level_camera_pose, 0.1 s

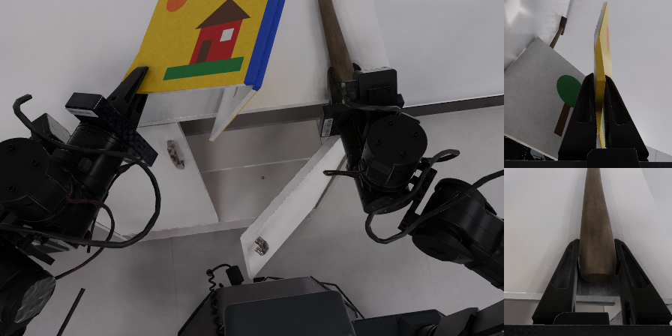R 124 529 302, -16 18 97, 99 -1 16, 28. L -125 447 249, 36 12 92, -37 -89 26, 5. Camera 544, 0 95 30, 100 0 0
R531632326484518597599499516028 L469612312536512592463411526005

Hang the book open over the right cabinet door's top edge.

R531632326485518597599500515000 L470610313539510591459413528000
